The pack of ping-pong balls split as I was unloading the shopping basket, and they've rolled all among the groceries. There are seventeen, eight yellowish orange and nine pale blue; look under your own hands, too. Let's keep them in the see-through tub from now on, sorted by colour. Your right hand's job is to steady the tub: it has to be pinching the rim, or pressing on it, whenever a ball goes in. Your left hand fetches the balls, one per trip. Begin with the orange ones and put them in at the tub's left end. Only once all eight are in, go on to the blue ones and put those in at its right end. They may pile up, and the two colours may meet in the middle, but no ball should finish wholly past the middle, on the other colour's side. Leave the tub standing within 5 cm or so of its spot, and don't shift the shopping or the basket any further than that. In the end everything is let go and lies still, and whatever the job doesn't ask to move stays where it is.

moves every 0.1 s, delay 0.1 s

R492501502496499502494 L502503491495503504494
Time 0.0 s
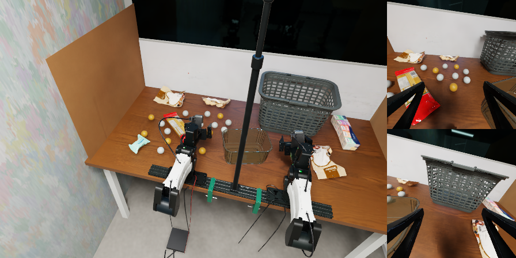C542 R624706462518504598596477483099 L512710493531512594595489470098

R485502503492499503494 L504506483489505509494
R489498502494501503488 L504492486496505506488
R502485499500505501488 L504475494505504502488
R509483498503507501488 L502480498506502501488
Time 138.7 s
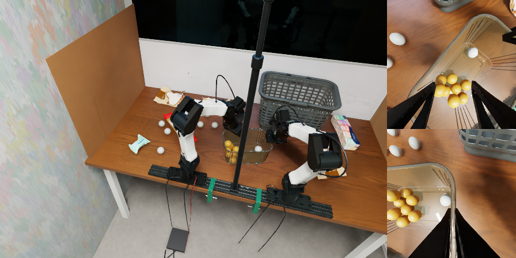C542 R601729477488585551599512503007 L561722486541588524565489425060

R500503498 L484488536497498508500
R500503498 L484493537497498508500
R501503498 L484494538497497508500
R501503498 L482495538498497508500
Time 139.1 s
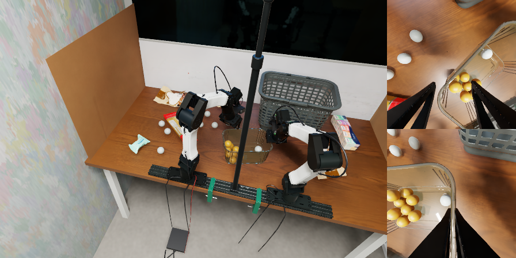C542 R601729477488585551599512503007 L555720497530593520571492430060

R500503498 L481498538498496509500
R500503498 L480500538498496509500
R500503498 L479503539498496510500
R500503498 L479505539498496510500
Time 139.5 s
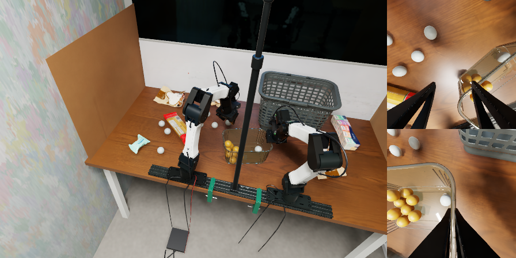C542 R601729477488585551599512503007 L549722508518597515576496435060

R501503498 L479507538498496510500
R501503498 L478510536498497509500
R500503498 L479513533499498507500
R500503498 L479515529500499505500
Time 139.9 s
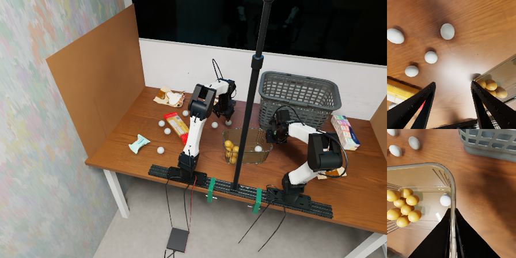C542 R601729477488585551599512503007 L544726518508599511579501439060

R500503498 L485508520501500503500
R500503498 L488508518
R501503498 L491507517
R501503498 L491507515
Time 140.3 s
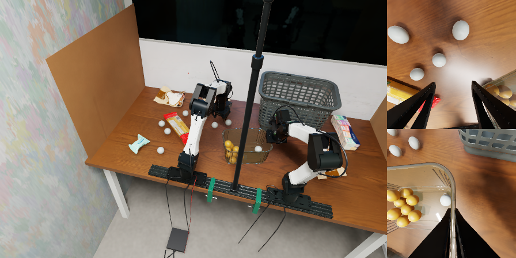C542 R601729477488585551599512503007 L539733525503599510581504441060

R500503498 L490508511
R500503498 L491509508
R500503498 L491509507
R501503498 L491509504
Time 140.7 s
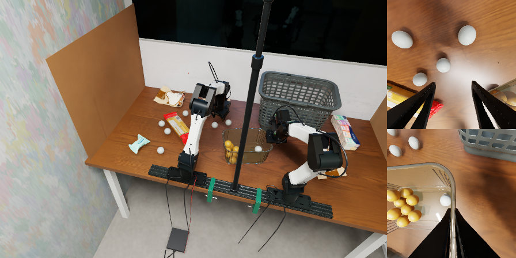C542 R601729477488585551599512503007 L538735528504599512581504441060

R501503498 L490510502
R500503498 L491511501
R500503498 L491511501
R500503498 L491511501
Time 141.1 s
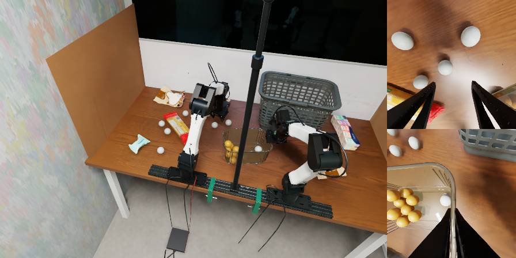C542 R601729477488585551599512503007 L537737530504599513580504441060

R500503498 L491509500
R501503498 L492506500
R501503498 L493504499
R500503498 L494503499
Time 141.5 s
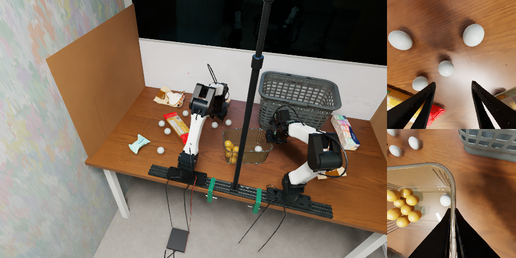C542 R601729477488585551599512503007 L537739530504599513580504441060

R500503498 L494503500
R500503498 L494503499
R501503498 L495503499
R501503498 L497502499
R500503498 L499501499
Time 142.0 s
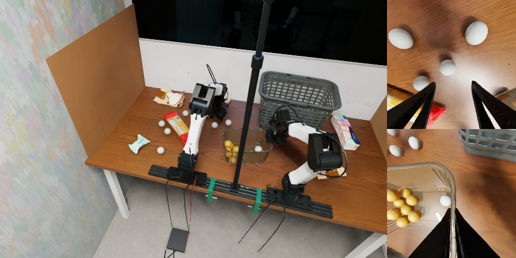C542 R601729477488585551599512503007 L535739530503599512580505440060

R500503498
R500503498
R500503498
R501503498
R501503498 L497509504
R500503498 L495517509
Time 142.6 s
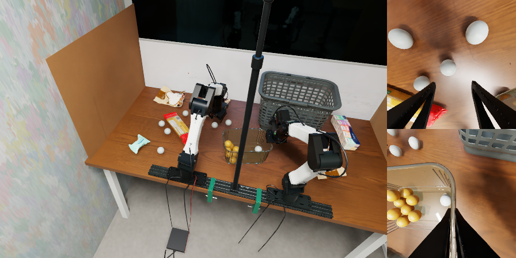C542 R601729477488585551599512503007 L535740530503599512580505440060

R500503498 L495516509
R500503498 L497516507
R500503498 L500514507
R501503498 L501511506
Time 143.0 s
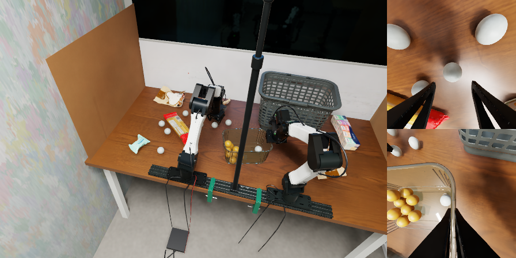C542 R601729477488585551599512503007 L533745532503599511580504440060

R501503498 L500512504
R500503498 L501510504
R500503498 L501509504
R500503498 L501507503
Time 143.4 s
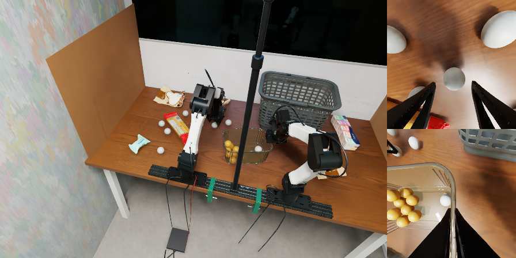C542 R601729477488585551599512503007 L533749534503599511580505440060

R501503498 L502507503
R501503498 L502507503
R500503498 L502508503
R500503498 L502507503
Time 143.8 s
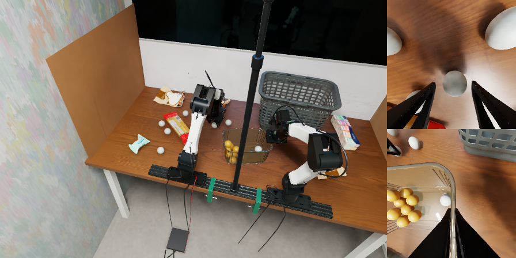C542 R601729477488585551599512503007 L533752534503599511580505440060

R500503498 L502504502
R501503498 L502501502
R501503498 L502499502
R500503498 L502499503
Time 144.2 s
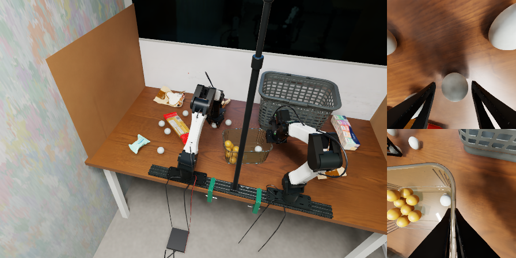C542 R601729477488585551599512503007 L533753534502599511580504440060

R500503498 L502500503501500499494
R500503498 L502500502501500499494
R501503498 L501500501500500499488
R501503498 L501500500500500500488
R500503498 L501501500500500500488
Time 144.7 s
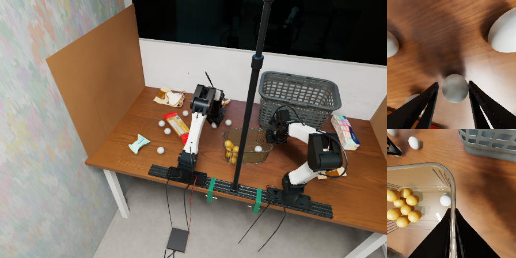C542 R601729477488585551599512503007 L533753535503599512580505440048

R500503498 L501501500500500500488
R500503498 L501500500500500500488
R500503498 L501500500500500500488
R501503498 L501500500500500500488
